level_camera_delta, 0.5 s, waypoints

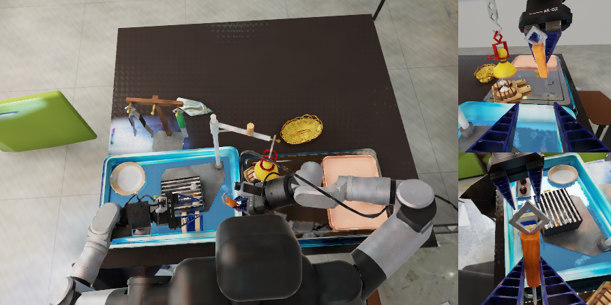R 7 1123 283, -77 63 -2, 5 10 99, 20. L -116 1144 276, 98 10 16, 16 2 -99, 48. Camera 1356, -1 92 38, 100 1 0

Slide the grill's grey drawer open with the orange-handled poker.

R454491501509486514480 L500500500500500500501
